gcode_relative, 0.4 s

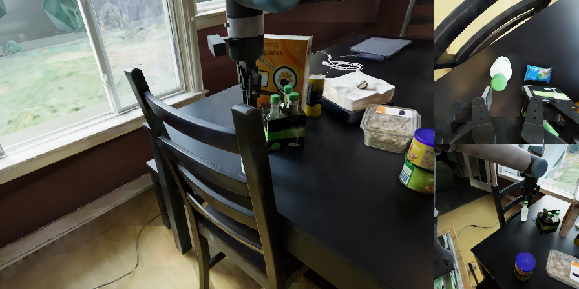R 633 63 201, -2 -3 -100, 95 -30 -1, 42. Camera 96 396 482, 77 -34 -53, -45 -89 -8

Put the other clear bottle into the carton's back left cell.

G91 G1 X-2.6 Y5.6 Z-0.7 A0.8 B-0.6 C0.0 S42.6
